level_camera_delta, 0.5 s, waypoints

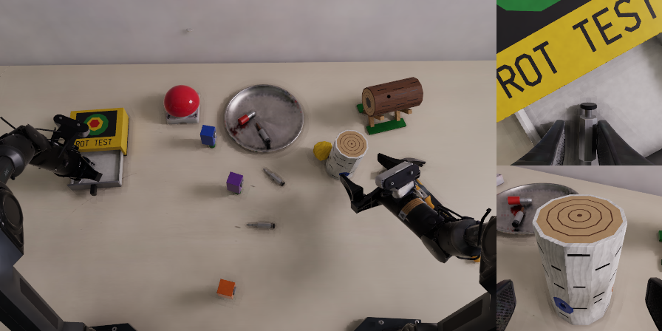R 249 784 359, -45 39 80, 87 0 49, 94. L -393 849 392, 11 97 23, 90 -1 -43, 23. Camera 876, 0 90 43, 100 0 0

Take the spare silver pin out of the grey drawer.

R500500500500500500501 L505500503500501500480
